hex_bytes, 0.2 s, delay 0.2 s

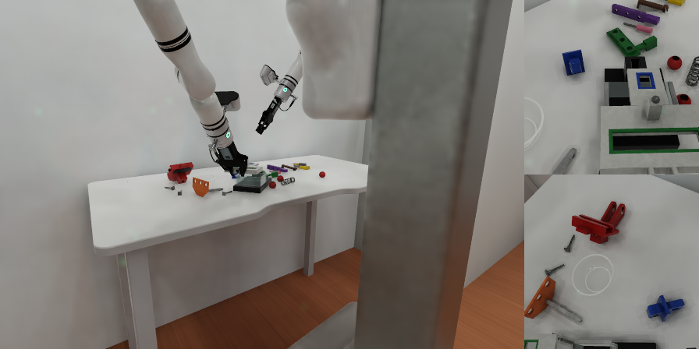R -7 83 1032, -52 84 -17, 20 31 93, 22. L -72 183 771, 19 74 65, 96 -1 -28, 24. Camera 273, 0 24 97, 100 0 0

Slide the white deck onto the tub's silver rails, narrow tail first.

800800800800800800A1E7C97FF83B80781E814D38
